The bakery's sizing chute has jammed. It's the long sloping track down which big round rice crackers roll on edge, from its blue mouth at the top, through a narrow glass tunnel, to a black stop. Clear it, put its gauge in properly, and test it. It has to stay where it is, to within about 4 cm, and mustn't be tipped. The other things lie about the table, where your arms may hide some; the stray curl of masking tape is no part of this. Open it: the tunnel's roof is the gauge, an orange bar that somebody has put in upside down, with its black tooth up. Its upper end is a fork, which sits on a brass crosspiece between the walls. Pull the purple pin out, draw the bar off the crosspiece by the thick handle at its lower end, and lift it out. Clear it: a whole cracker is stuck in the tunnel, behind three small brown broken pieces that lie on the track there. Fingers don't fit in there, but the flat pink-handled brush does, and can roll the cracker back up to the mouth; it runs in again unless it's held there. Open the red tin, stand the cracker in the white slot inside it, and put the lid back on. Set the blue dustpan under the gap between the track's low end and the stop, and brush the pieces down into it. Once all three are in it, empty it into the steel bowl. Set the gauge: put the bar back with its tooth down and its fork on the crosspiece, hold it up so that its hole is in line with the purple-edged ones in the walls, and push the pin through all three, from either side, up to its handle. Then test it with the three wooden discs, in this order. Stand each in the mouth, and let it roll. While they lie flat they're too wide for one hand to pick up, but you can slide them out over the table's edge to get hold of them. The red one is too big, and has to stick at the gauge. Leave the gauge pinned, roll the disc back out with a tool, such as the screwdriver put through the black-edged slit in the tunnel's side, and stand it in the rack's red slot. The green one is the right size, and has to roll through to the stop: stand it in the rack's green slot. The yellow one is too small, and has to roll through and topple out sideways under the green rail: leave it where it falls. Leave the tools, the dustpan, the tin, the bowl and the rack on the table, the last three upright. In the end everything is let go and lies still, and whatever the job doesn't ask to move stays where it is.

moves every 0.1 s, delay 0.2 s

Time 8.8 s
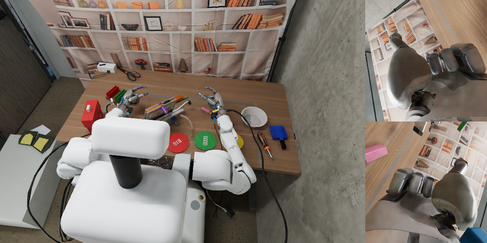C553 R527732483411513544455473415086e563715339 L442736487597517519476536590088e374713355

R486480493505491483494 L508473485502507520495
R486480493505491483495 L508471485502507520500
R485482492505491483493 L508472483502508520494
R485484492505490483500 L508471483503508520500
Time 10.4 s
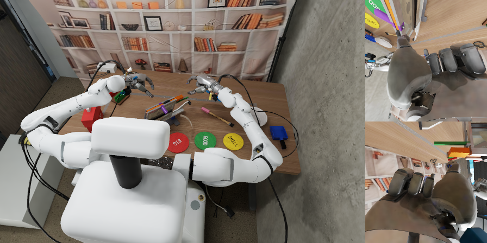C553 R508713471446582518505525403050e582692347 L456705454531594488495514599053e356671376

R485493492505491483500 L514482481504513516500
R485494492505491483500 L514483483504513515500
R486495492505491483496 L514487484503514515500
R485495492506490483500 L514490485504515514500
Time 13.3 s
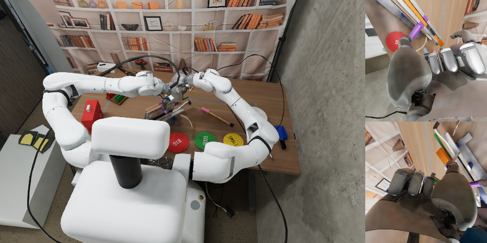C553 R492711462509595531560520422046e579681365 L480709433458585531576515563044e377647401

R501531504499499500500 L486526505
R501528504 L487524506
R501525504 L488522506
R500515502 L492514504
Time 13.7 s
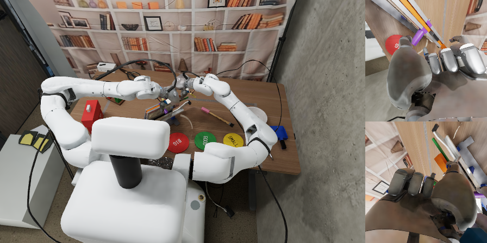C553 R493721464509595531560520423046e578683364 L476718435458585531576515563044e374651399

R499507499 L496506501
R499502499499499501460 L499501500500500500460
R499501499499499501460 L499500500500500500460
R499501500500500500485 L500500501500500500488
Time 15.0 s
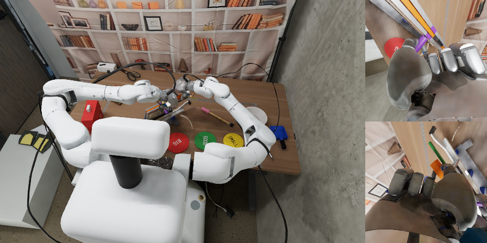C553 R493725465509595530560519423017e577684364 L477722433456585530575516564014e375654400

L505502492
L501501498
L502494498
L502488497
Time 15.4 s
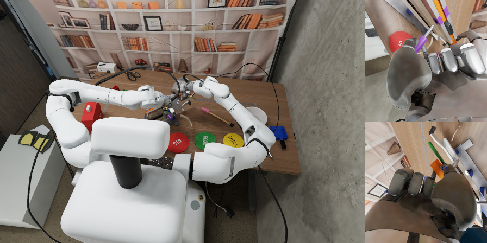C553 R493725465509595530560519423017e577684364 L480723428457585531576516563014e378655401

L504485497
L503490499
L502492499
L502492498
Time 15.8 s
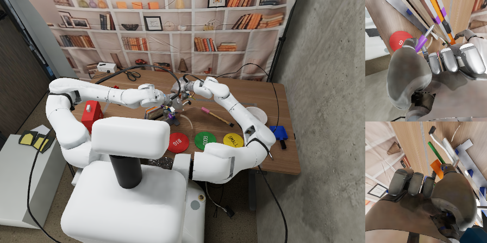C553 R493725465509595530560519423017e577684364 L481719427457585531576516563014e379653402

L503490498
L503491498
L502491498
L502492499
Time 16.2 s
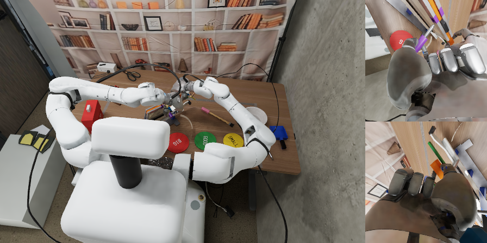C553 R493725465509595530560519423017e577684364 L481717426457585531576516563014e379652402

L502494499
L501497500
hold
hold
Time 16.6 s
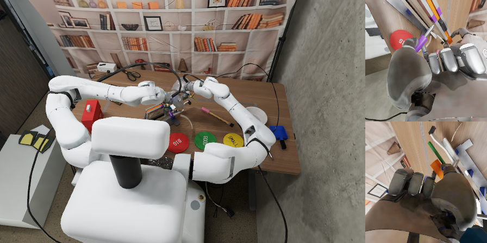C553 R493725465509595530560519423017e577684364 L482715426457585531576516563014e379651402

hold
L494493509500498501490
L488486519500496502490
R503500503 L483482530501494502490
R507501506 L481483532501494502490
R509501508 L480485530501495503490
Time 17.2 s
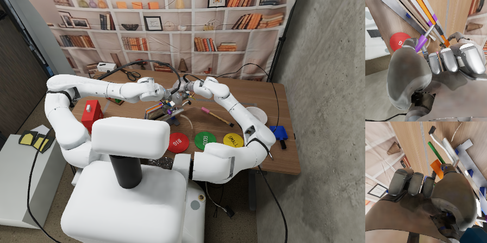C553 R493725465508595530561519423017e577684364 L478712432454584529574518565014e378649402

R510501508 L478489530501496502490
R509501508 L476492531501497501490
R509502508 L475495530e486491491
R506501505 L475502528499498499490e484496489
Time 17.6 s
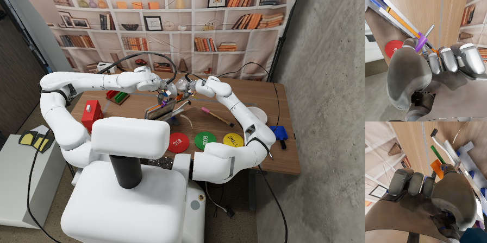C553 R496726467508595530561519423017e577684365 L470708443450582527570520569014e375645399

R503500503 L473509527499499499490
L474513524499500499490
R503493500 L476520520498501498490
R505486500 L477525519498501496490
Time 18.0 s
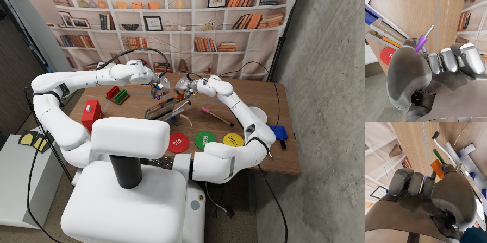C553 R497726468508595530560519423017e577683365 L461709452452583527571519568014e369645395

R507481500 L475529519498501496490
R508478501 L476532517498501496490
R507476500 L478534515498501496490
R508475500 L480536513498501496490
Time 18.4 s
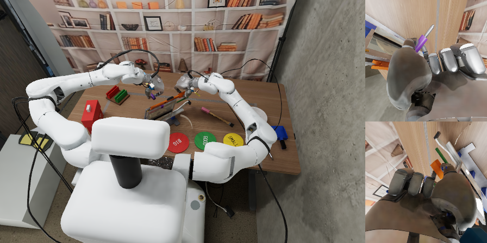C553 R498720468508595530560519423017e578681365 L454719460458587528575515565014e364649391

R507481501502497498490 L482537511498501496490
R506486504504495497490 L483538511498501496490
R505490505505495496490 L484538510498501496490
R504492506506494495490 L485539510498500495490
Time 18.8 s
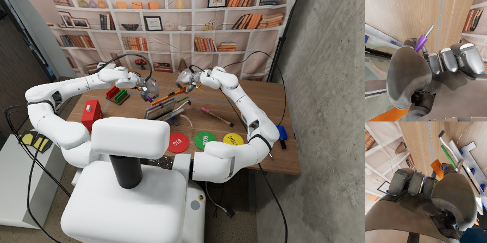C553 R500712468508594533563521426017e579678366 L448731465465590528577511562014e362654389

R501494506506492495490 L486540509498500495490
R501495507506491495490 L486540508498501496490
R501495507506491495490 L489540507498501496490
R501495507506491494490 L490540508498500495490e507522502
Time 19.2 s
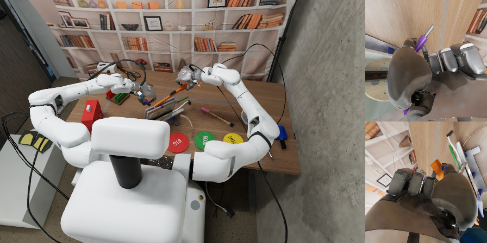C553 R500708471509590542572523435017e578675369 L443745470472592527579506561014e363659389

R500495507506491494490 L491540507498500495490e508523502
R499493508507490494490 L492541506498500496490
R499491509508488493490 L494542504499500497490
R499493506505492495490 L497529501
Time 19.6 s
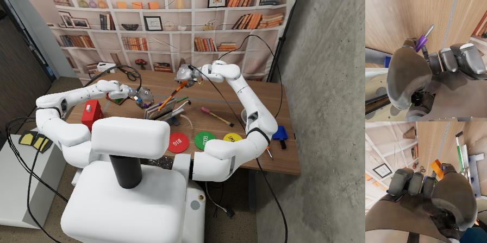C553 R500706474509585552582523448017e576672373 L440759474479594526580501561014e365666390

R498490504505491494490 L498527497
R496488505507488492490 L501527499
R492480498508486492490 L500526499
R492474492508487493490 L500523496
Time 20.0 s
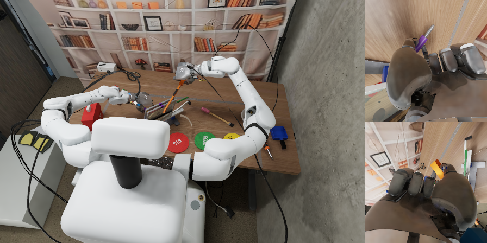C553 R498702476507579561591520464017e574667376 L439769475481595526579499561014e368671391

R494474485507489495490 L500512498
R495475481508490497490 L500506499
R501486488505495498490e512487491
R501496496e507489495 L500501499500500500531
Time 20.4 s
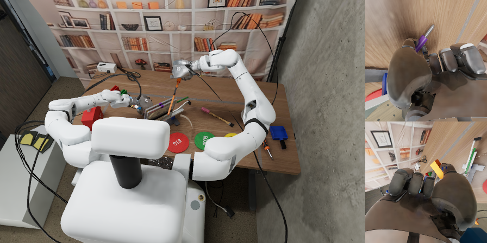C553 R494692471501571570597517481017e574662378 L439774474480595526579500561014e370673392

R502503501 L500501499500500500531
R502503500 L500501499499500500524
R502501501 L499502499499500500505
R503501501
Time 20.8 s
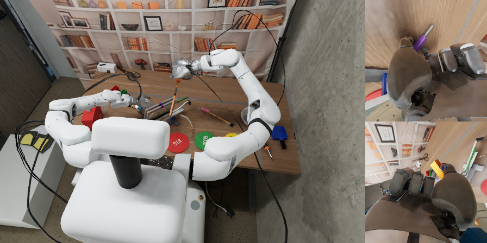C553 R494691470500571571597517483017e576660376 L439774474481595525579500561039e371673392

R503501501
R503501501
R503501501 L500493498
R503501501 L502485497
R502501501 L502480498
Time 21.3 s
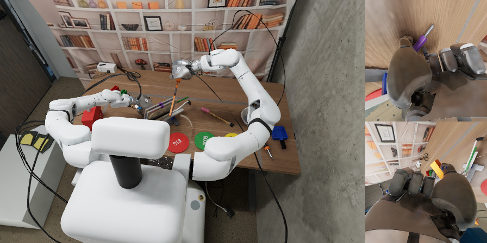C553 R494690470500570571597517483017e576660376 L439774474480595525579501561040e370673392

L501480500
L500484500
Re503492498 L500490500
Re503491498 L501492500
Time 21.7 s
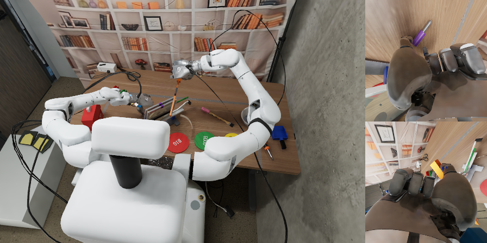C553 R495691470501570571597516483017e577659376 L440768473480595525580501561040e368671391

L501492500
R498501498 L501490500
L500490500
L500490500
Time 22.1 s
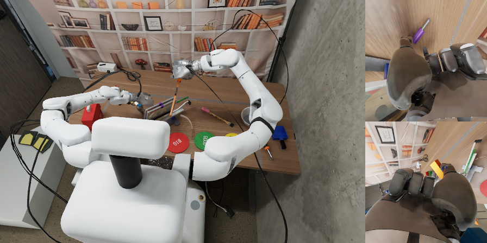C553 R495691470501570571597516482017e577658376 L440765472480595525580501561040e367669390

L500493500
L500495501
L500498500
hold
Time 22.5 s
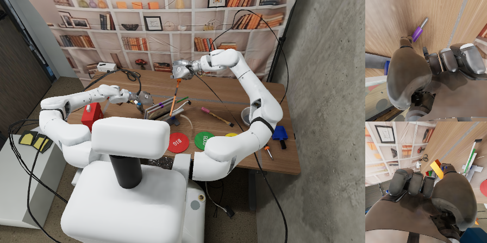C553 R495691470501570571597516482017e577658376 L441763472480595525580501561040e366668390

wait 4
L504487500503504501500
L509475498504508502500
L514460497506513502500
L516451497509515502500
L517445495510515502500
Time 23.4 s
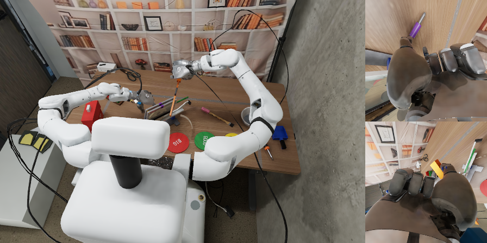C553 R495691470501570571597516482017e577658376 L444755470481593531585500552040e365664390

L517444492510515502500
L516445491510514501500
L516446489511513501500
L516447486511513501496
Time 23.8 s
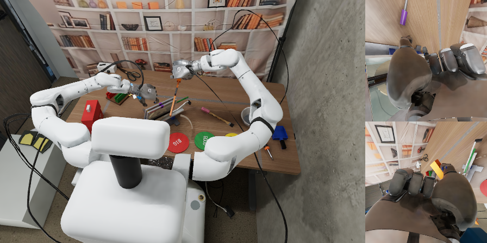C553 R495691470501570571597516482017e577658376 L451735467487588546594497533040e362657388

L516447483511513501500
L516448482512512500500e490490489
L516449481512511500500e490492489
L517454477512510500500
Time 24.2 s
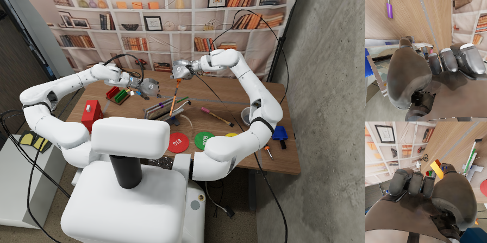C553 R495691470501570571597516482017e577658376 L457715460495580560599495515039e359651385

L518457475513510501500
L521457473514511501500
L524458473514510501500
L526468475513509502495
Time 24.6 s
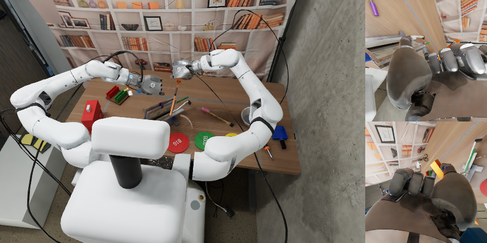C553 R495691470501570571597516482017e577658376 L465698450504568573600494499039e356647382

L526477477512508502495
L522486482509506501500
L522493485507505502500
L522499488507504503500
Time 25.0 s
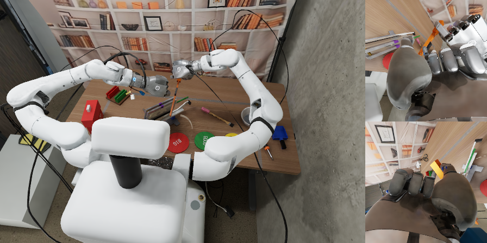C553 R495691470501570571597516482017e577658376 L474688441511556582599497489034e357644383

L523501488506505502500e512506514
L517502490504504501500e509507511
L513505493502503501500
L511506495501502502500
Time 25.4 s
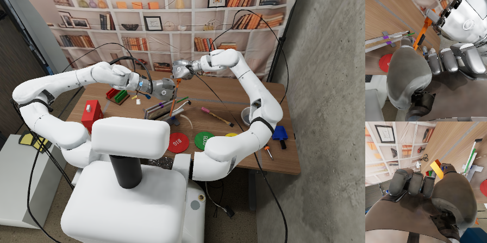C553 R495691470501570571597516482017e577658376 L482687438513550586599501484034e360645387

L510505496501502502500
L509505497
L507505497502501501500
L507505498
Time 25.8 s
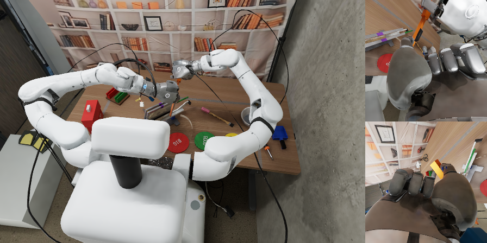C553 R495691470501570571597516482017e577658376 L485688436514549586598503482034e362646389

L508506496501502501500
L506505497
L503503498
L501502499
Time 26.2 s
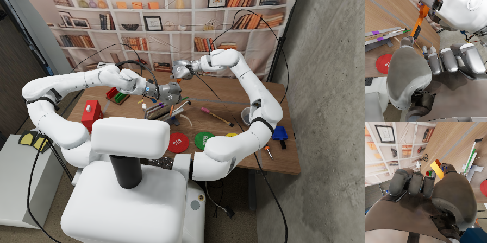C553 R495691470501570571597516482017e577658376 L488690436515547587598505481034e364646391

L500502500
L500502500
hold
hold
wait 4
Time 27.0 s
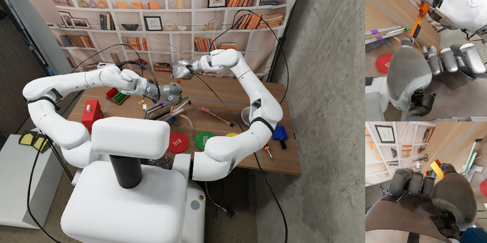C553 R495691470501570571597516482017e577658376 L488690436515547587598505480034e365647392

hold
L501504508
L502507517
L502509520
L503508516
L502507512499500501500
L502506509
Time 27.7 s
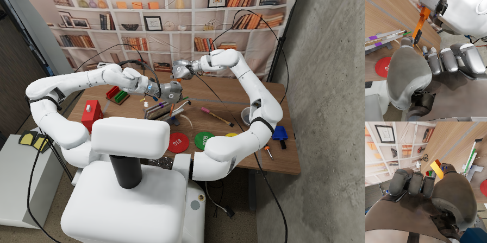C553 R495691470501570571597516482017e577658376 L489693443515547587598505481034e366648393

L502504508
L502503507
L501504507
L501504506
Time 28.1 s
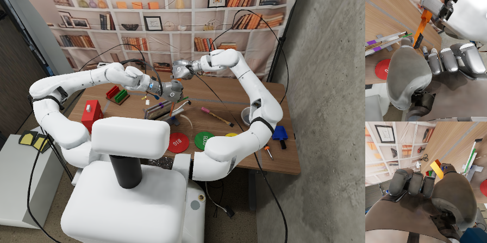C553 R495691470501570571597516482017e577658376 L489695446515547587598506480034e368649395

L501504506
L501503504
L501502502
hold
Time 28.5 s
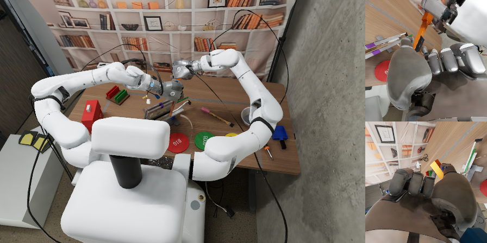C553 R495691470501570571597516482017e577658376 L490696448515547587598506480034e369649395

L500500500500500500467
L500499500500500500467
L500499501500500500494
hold
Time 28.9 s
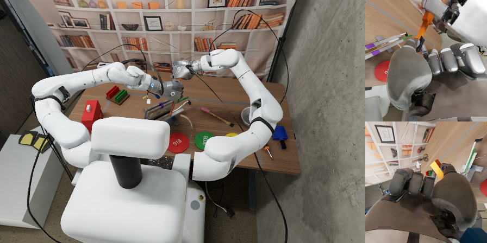C553 R495691470501570571597516482017e577658376 L490696448515548587598506480004e369649395

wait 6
R500500500500500500528
R500500500500500500528
R500500500500500500522
hold
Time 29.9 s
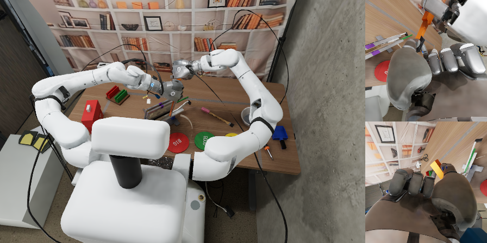C553 R495691470501570571597516482037e577658376 L490696449515548587598506480004e369649395

hold
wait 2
R500491491
R500482483
R500477479
